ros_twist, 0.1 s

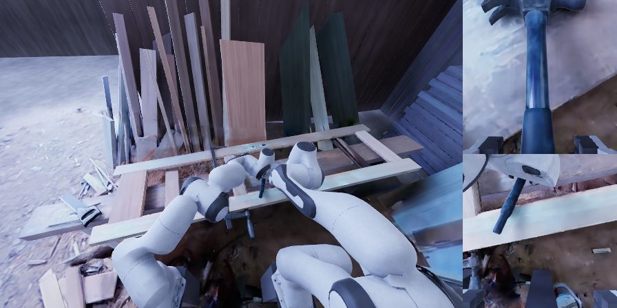R 334 -308 315, 2 1 -100, -1 -100 -1, 77. L 540 -255 71, 3 -5 -100, -32 -95 4, 52. Camera -126 -14 1059, 68 -2 -74, -4 -100 -1

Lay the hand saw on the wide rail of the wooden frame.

right_twist: {linear: {x: 0.000, y: 0.000, z: 0.000}, angular: {x: 0.00, y: 0.00, z: 0.00}}
right_gripper: {position: 0.078}
left_twist: {linear: {x: -0.001, y: 0.007, z: 0.088}, angular: {x: 0.00, y: 0.00, z: 0.00}}
left_gripper: {position: 0.054}
